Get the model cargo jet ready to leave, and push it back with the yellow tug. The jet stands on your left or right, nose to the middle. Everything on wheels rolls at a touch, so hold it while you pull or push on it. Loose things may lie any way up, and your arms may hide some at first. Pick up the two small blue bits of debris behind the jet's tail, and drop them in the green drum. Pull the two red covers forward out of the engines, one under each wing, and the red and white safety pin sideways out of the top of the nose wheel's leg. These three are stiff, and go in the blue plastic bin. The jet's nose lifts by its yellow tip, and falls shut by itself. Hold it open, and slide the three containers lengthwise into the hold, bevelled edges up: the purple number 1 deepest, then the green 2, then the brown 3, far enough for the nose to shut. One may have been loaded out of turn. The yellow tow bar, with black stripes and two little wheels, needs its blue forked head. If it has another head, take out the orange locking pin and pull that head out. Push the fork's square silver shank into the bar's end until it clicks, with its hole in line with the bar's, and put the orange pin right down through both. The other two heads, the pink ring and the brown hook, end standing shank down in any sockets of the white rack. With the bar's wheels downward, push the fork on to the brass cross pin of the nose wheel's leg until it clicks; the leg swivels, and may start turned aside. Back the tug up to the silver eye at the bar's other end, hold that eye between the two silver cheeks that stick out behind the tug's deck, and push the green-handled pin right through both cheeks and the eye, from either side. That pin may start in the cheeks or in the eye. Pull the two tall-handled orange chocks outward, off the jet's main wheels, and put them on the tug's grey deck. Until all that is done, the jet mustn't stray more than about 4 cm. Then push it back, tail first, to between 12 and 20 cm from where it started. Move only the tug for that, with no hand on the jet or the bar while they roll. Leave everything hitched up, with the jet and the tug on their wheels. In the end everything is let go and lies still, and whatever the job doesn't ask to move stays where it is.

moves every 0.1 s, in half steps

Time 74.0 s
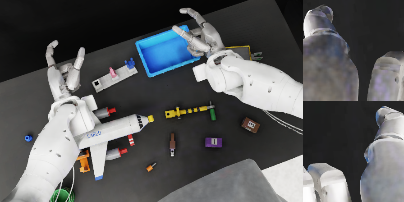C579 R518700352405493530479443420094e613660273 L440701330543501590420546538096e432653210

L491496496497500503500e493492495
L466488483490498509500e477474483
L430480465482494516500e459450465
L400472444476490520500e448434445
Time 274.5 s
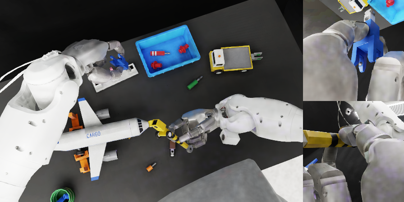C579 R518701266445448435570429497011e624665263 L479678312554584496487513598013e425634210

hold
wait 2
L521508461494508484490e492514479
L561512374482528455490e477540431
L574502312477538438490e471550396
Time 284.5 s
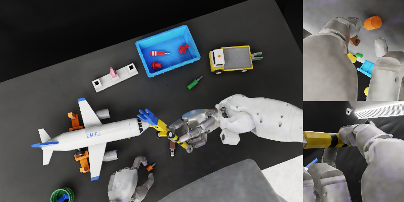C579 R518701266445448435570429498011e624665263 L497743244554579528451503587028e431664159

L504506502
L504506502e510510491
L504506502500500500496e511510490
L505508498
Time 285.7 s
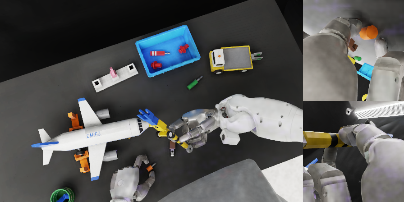C579 R518701266445448435570429498011e624665263 L498746245554579529451502587027e435668158

L503506497498500499474
L503504499498502499474
L501502498498502499493
L500502496498500499493
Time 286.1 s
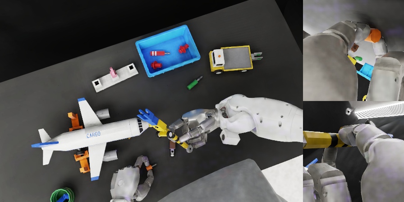C579 R518701266445448435570429498011e624665263 L498746245554579528451502587010e435668157

L499502497500500500493
hold
hold
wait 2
R500504496503498499492e498498504
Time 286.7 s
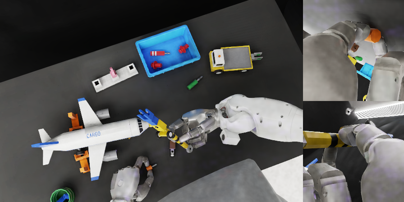C579 R518702266445448435570429498011e624665263 L498746245555579528451502587010e435668157

R501516487513490495492e493492512
R505532478526480490492e485482524
R513546475537472485492e481472535
R526558481543468481492e478462541
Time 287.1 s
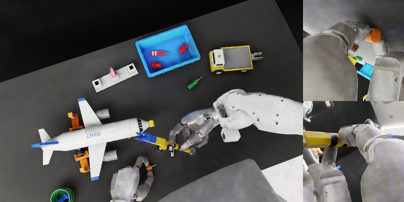C579 R521710261454470416564423493011e621660269 L498746245555579528451502587010e435668157

R541564491548464479492e477454543
R555566509551460478492e475450542
R570562526549462478492e478446536
R575554539546466479492e484446532
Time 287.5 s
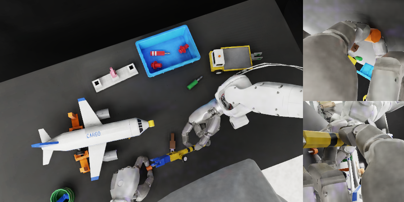C579 R535725263480510403554418480011e616650277 L498746245555579528451502587010e435668157

R572542546539470480492e485452524
R559526541529476484492e490462518
R535514526517486490492e494476508
R511504509506496496492e498492504
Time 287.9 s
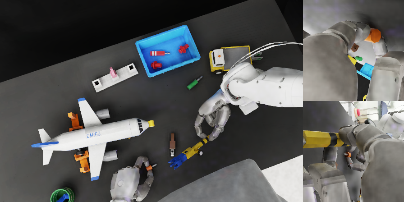C579 R545730270496529404549417473011e614643280 L498746245555579528451502587009e435668157

hold
hold
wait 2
L496486505500504500493e489490504
L488444519503512499493e465462515
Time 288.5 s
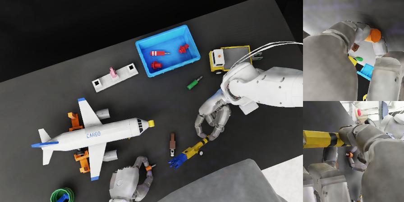C579 R545730270496529404549417473011e614643281 L498744245555579527454503588009e433665158

L479392528507520494493e441426520
L473366521507524494493e436400516
L478364506506524496493e447390506
L485384494503518497493e466404494
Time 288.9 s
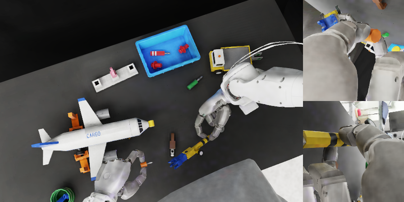C579 R545730270496529404549417473011e614643281 L494717247563575519469502595009e422647161

L492426494503510499493e482438490
L497472497e495476496
L500492500
L502496501
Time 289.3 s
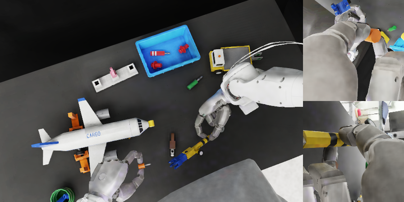C579 R545730270496529404549417473011e614643281 L493711247564575518472501596009e420640160

L502496501
hold
L504498502
L504498502
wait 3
L505496504503502499493e501502503
L513490516509506495493e500512511
L526484531516512494493e500522524
L541476542525518493493e500530539
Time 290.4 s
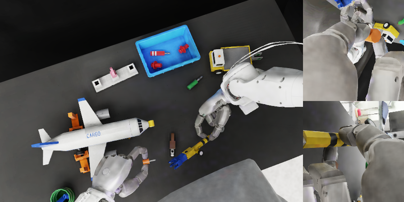C579 R545730270496529404549417473011e614643281 L497708251567571520479493597009e420643164

L553468549532526492493e503534554
L565462552535532494493e503534569
L573460547540540498493e505526585
L577462540543548501493e508514597
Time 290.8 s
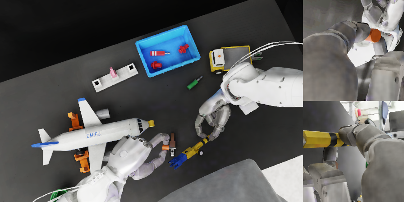C579 R545730270496529404549417473011e614643281 L512702261575564518505467594009e421649180

L574466530543552506493e511498607
L566474520544556515493e513480610
L553484514543558521493e519466608
L537496510540556524493e523452604
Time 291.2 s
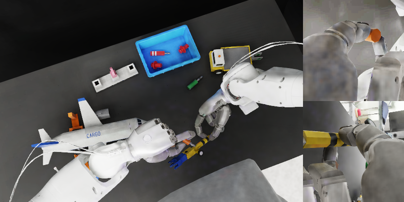C579 R545730270496529404549417473011e614643281 L524698264572569507547444568009e425644203

L517506505537554529493e528442592
L499510508534550532493e529436580
L486510512529544530493e529438565
L480508511521536527493e527446549
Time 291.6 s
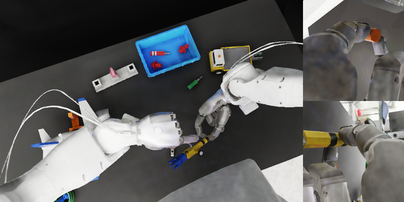C579 R545730270496529404549417473011e614643281 L523701266556583501578447532009e430632218

L480506511515526522493e521458533
L486504507510514513493e512474518
L495500502505504504493e504490506
hold
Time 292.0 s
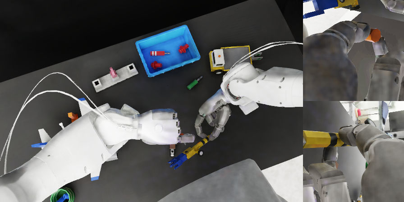C579 R545730270496529404549417473011e614643281 L520702267549587501585452522009e433627223

hold
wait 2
L503536499499504502493e515512515
L508598492499510506493e541536542
L511604485501512509493e545540541
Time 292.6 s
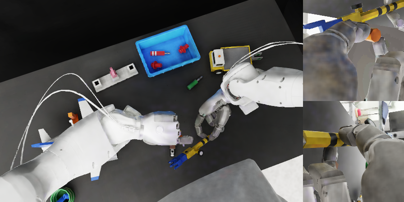C579 R545730270496529404549417473011e614643281 L521715266546589499587455518009e437631227

L509548489500506504493e523520518
L503508497
hold
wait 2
L504500495495502502493
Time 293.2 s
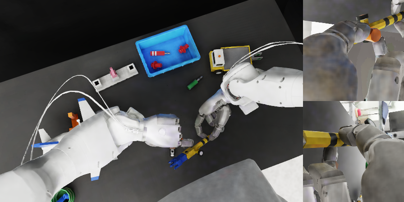C579 R545730270496529404549417473011e614643281 L522718265545589498588456517009e440633229

L508500491490504502493
L507502494492504503493
L504504495
L503504493e509490510
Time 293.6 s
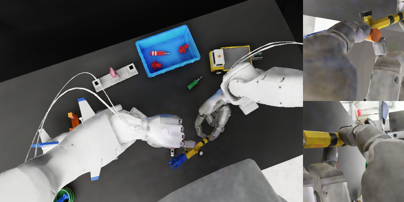C579 R545730270496529404549417473011e614643281 L523719264543590493589458517009e441632230

L504504491e510488511
L507502494
L504504495
L502504494
